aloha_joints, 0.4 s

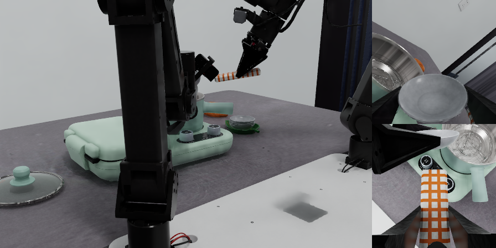R joints 48 70 73 -63 2 2, 204 -95 221, 35 34 -87, 70 -72 0, 33. L joints -49 87 27 61 -4 -45, 286 -9 193, 70 -71 -2, -48 -49 73, 78. Camera -440 593 361, 75 -61 -27, -63 -78 0
[-0.857, 1.520, 0.476, 1.057, -0.074, -0.783, 0.88, 0.836, 1.219, 1.271, -1.095, 0.040, 0.042, 0.38]

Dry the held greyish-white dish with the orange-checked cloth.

[-0.852, 1.530, 0.473, 1.071, -0.052, -1.687, 0.74, 0.850, 1.313, 1.317, -1.041, 0.052, 0.056, 0.24]
